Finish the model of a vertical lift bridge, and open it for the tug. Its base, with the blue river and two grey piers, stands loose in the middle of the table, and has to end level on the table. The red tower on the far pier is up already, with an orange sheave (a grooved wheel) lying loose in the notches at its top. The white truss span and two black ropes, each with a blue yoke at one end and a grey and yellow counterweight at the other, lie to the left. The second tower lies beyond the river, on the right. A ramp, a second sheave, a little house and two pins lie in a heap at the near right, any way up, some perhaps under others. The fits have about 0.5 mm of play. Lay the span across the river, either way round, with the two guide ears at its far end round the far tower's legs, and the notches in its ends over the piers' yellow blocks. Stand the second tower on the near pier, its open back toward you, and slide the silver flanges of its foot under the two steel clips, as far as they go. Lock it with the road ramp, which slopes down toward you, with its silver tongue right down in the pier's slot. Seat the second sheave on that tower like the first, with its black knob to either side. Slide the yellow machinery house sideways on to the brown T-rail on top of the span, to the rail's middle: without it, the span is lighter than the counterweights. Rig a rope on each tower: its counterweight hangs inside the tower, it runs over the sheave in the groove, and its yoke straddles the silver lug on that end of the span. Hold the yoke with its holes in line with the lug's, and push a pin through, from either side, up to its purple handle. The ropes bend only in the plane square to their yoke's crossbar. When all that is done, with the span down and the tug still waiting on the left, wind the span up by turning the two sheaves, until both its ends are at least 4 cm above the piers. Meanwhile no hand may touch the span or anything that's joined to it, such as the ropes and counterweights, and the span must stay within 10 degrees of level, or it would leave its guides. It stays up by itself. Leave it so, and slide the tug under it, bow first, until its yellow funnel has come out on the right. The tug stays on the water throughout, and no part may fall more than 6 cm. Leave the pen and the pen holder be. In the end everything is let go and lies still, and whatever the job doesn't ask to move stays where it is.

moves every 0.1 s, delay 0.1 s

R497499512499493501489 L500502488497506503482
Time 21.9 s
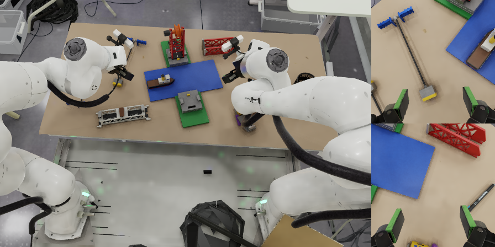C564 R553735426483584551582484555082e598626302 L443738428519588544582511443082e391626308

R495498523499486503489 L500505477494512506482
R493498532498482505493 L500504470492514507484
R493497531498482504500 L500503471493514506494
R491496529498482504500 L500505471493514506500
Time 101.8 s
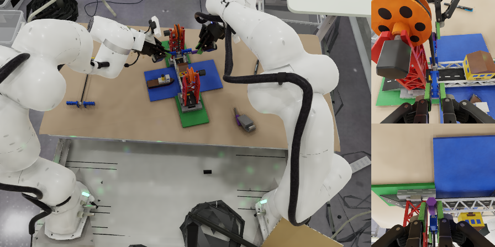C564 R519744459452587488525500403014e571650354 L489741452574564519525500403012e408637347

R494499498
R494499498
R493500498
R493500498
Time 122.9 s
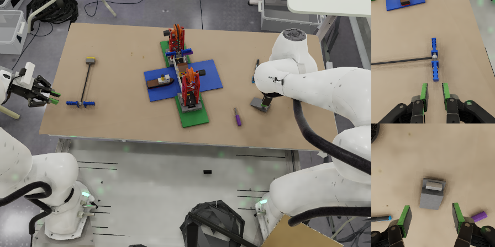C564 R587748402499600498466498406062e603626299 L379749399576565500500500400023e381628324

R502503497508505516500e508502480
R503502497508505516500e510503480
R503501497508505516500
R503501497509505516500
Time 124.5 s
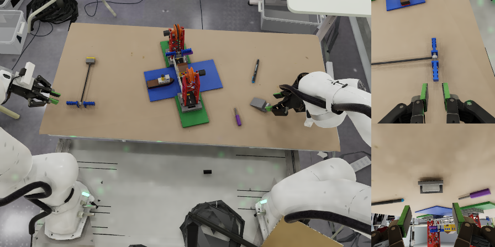C564 R591749399447578534447500415062e622632282 L379749399576565500500500400023e381628324

R494508505500499500494
R489514509500499500494
R488516511
R491512508
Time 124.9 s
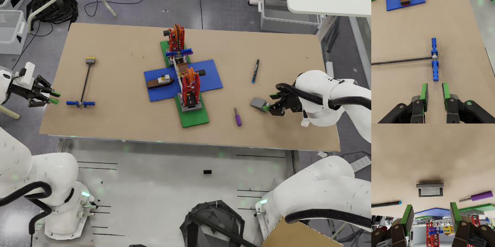C564 R588753401446578533448500415055e623631287 L379749399576565500500500400023e381628324

R494509505
R495509504
R495508504
R496506504
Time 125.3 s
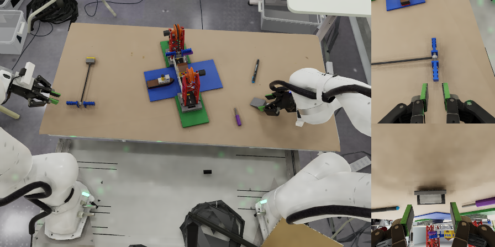C564 R585757403446578533447500415055e624630295 L379749399576565500500500400023e381628324

R497505503e493497511
R497505503e491497512
R496506503
R497504502
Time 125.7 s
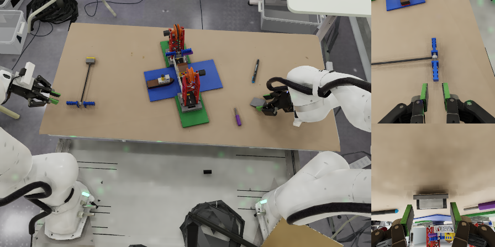C564 R584759404446578533447500415055e622630299 L379749399576565500500500400023e381628324

R498502501
hold
R500500500500499500460
R500500500500499500460
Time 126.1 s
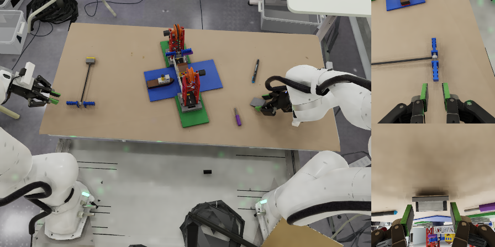C564 R583759404446578533448500415054e622629301 L379749399576565500500500400023e381628324

R500501500500500500460
R501501500500500500460
R500501500500500500460
R500501500500500500460
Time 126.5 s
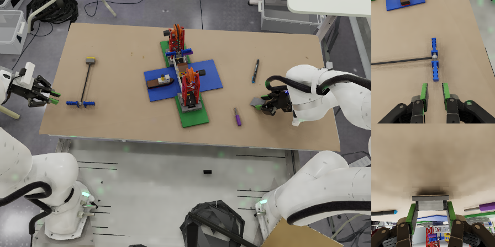C564 R583759404446577533448500415044e622629301 L379749399576565500500500400023e381628324

hold
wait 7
R500484499
R500468499501499499490
R500447499504497498490
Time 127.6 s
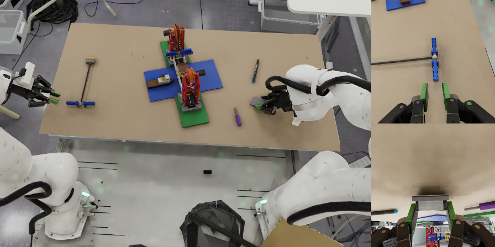C564 R583756404446578533448500415044e622630297 L379749399576565500500500400023e381628324

R501441498507495497490
R501451498510492493490
R501460498512490492490
R501478498512489492490
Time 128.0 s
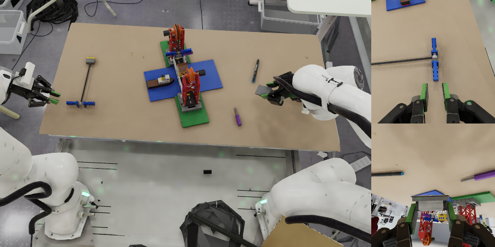C564 R583736405448577537457514411044e621634276 L379749399576565500500500400023e381628324

R502487499513489492490e498507482
R502496500513489491490e500505489
R501498500514490491490
R500498499514490492490
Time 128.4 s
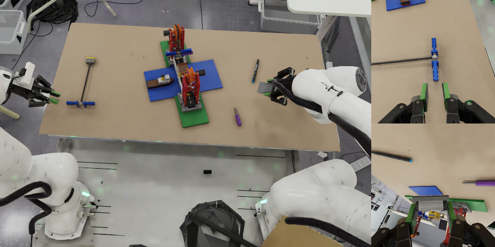C564 R584731405451576543476535410044e622637270 L379749399576565500500500400023e381628324

R501498499514489493490
R501498500514489493490
R501497501514489493490
R500498500514489492490e510508494
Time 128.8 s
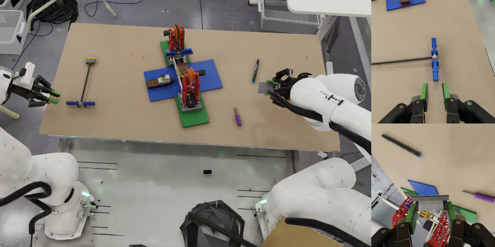C564 R584731405452573549495554416044e626640267 L379749399576565500500500400023e381628324

R501498500514489492490e510507495
R502497501514490492490
R500497501514490493490
R501498501514489493490
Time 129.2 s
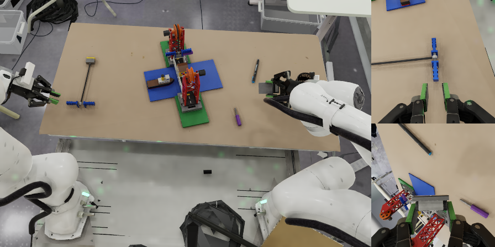C564 R584731405452568555516569429044e629641266 L379749399576565500500500400023e381628324

R502498501514489492490
R501497502514489492490
R500496502514489492490
R500497502514489493490
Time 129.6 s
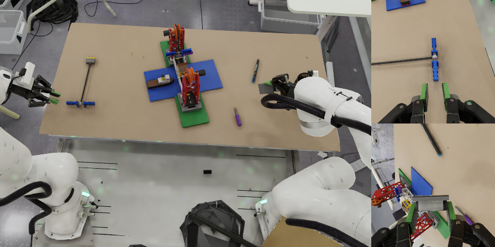C564 R584732405451563560535577447044e628641266 L379749399576565500500500400023e381628324

R501496501514489493490
R501497501514490493490e516508500
R500497501514490493490
R500499501515489493490
